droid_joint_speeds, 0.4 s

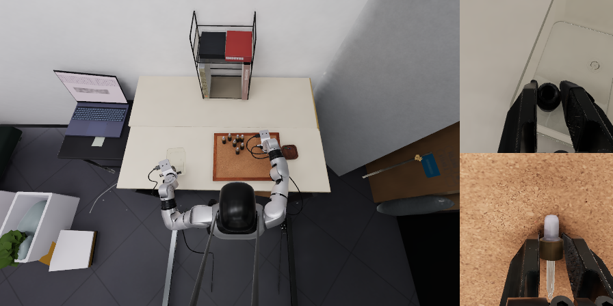R joints -78 -29 48 57 71 67 -13, 399 -165 28, 37 -5 -93, 15 -98 12, 19. L joints 3 48 32 -16 -75 64 33, 257 366 56, 66 31 -69, 42 -91 -1, 19. Camera -28 23 1045, 36 2 -93, 1 -100 -1

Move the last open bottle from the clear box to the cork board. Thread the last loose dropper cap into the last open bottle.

[-0.04, -0.01, 0.01, 0.01, 0.01, 0.03, 0.02, 1.00, 0.07, 0.05, 0.38, -0.32, -0.33, 0.11, 0.21, 1.00]
